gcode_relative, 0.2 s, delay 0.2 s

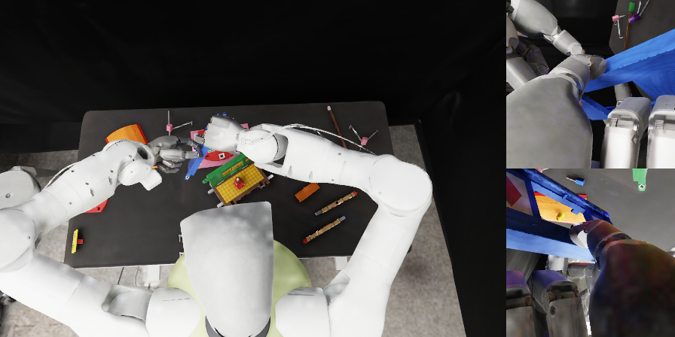R 465 77 310, 41 30 -86, -36 -81 -45, 16, tips -39 -81 197, -36 -102 195, -20 -74 103, 1 -77 96, 20 -84 87. L 435 107 290, -16 -93 -32, 61 17 -77, 17, tips -42 80 196, -41 106 197, -20 74 102, 0 76 96, 18 82 86. Camera 58 -20 1217, 33 -2 -94, -3 -100 1

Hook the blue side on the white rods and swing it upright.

T1 G91 G1 X0.0 Y0.0 Z0.0 A0.0 B0.0 C0.0 S0.0
T2 G91 G1 X0.0 Y0.0 Z0.0 A0.0 B0.0 C0.0 S35.4
T2 M100 (thumb) -0.5 -1.0 0.3
T2 M100 (index) -0.4 0.9 0.3
